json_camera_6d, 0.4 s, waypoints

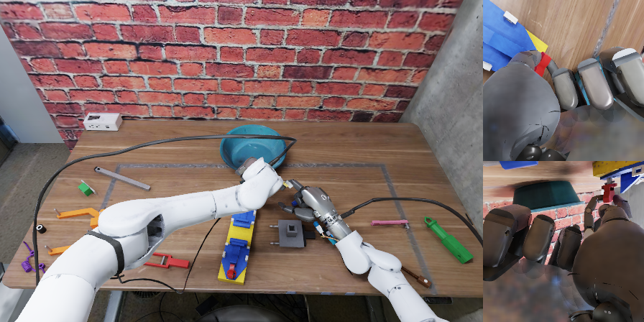R 133 116 968, -84 -3 54, -18 96 -22, 38, tips -22 -132 249, -19 -179 249, -3 -137 150, 18 -140 143, 34 -151 127. L 14 109 1007, -50 59 63, 9 -69 72, 10, tips -40 156 233, -41 173 233, -19 146 142, 0 150 131, 19 159 122. Camera 890, 0 -66 -75
{"right": {"position": [0.133, 0.116, 0.968], "rotation": [0.506, 0.281, 0.815, -0.178, 0.959, -0.219], "gripper": 0.038, "thumb": [-0.022, -0.132, 0.249], "index": [-0.019, -0.179, 0.249], "middle": [-0.003, -0.137, 0.150], "ring": [0.018, -0.140, 0.143], "little": [0.034, -0.151, 0.127]}, "left": {"position": [0.014, 0.109, 1.007], "rotation": [-0.859, -0.421, -0.291, 0.094, -0.688, 0.720], "gripper": 0.010, "thumb": [-0.040, 0.156, 0.233], "index": [-0.041, 0.173, 0.233], "middle": [-0.019, 0.146, 0.142], "ring": [0.000, 0.150, 0.131], "little": [0.019, 0.159, 0.122]}}

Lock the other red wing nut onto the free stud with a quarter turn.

{"right": {"position": [0.133, 0.116, 0.968], "rotation": [0.506, 0.281, 0.815, -0.178, 0.959, -0.220], "gripper": 0.039, "thumb": [-0.022, -0.133, 0.248], "index": [-0.019, -0.178, 0.249], "middle": [-0.003, -0.137, 0.150], "ring": [0.018, -0.140, 0.143], "little": [0.034, -0.151, 0.127]}, "left": {"position": [0.014, 0.116, 1.012], "rotation": [-0.857, -0.427, -0.289, 0.098, -0.685, 0.722], "gripper": 0.000, "thumb": [-0.041, 0.156, 0.233], "index": [-0.041, 0.173, 0.233], "middle": [-0.019, 0.146, 0.142], "ring": [0.000, 0.150, 0.131], "little": [0.019, 0.159, 0.122]}}
